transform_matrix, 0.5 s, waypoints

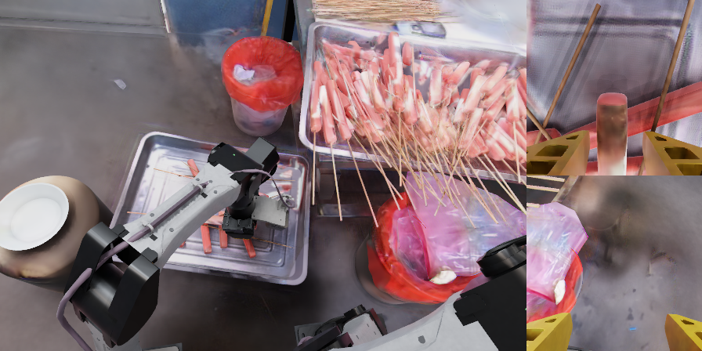R 5 -396 596, -5 -76 -65, -95 -16 27, 59. L 260 -35 293, -4 -9 -99, -97 23 1, 32. Camera -3 4 996, 47 -12 -87, -14 -99 6
right matrix: 0.311 -0.949 -0.052 0.005 -0.627 -0.164 -0.762 -0.396 0.714 0.270 -0.646 0.596; gripper: 0.059
left matrix: -0.232 -0.972 -0.038 0.260 -0.967 0.235 -0.094 -0.035 0.100 0.015 -0.995 0.293; gripper: 0.032

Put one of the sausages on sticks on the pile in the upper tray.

right matrix: 0.311 -0.949 -0.053 0.005 -0.626 -0.163 -0.762 -0.397 0.715 0.270 -0.645 0.596
left matrix: -0.232 -0.972 -0.038 0.262 -0.967 0.235 -0.094 -0.035 0.100 0.015 -0.995 0.287
